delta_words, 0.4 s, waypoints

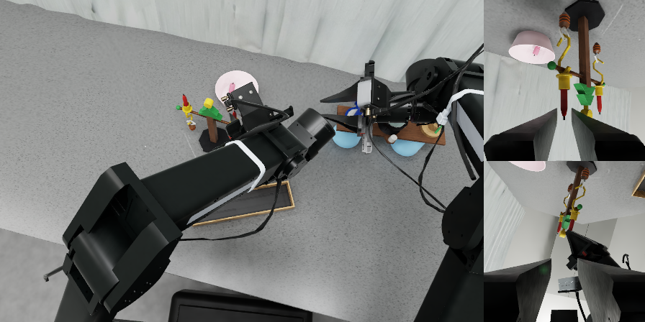R 172 521 313, -94 29 15, -7 27 -96, 27. L -1 560 317, -44 50 74, -86 1 -52, 18. Camera 743, 2 93 36, 100 -2 0

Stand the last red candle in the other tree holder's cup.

R right 60 up 30 near 50 cw 7 open 1 L up 65 tipaway 0 close 1
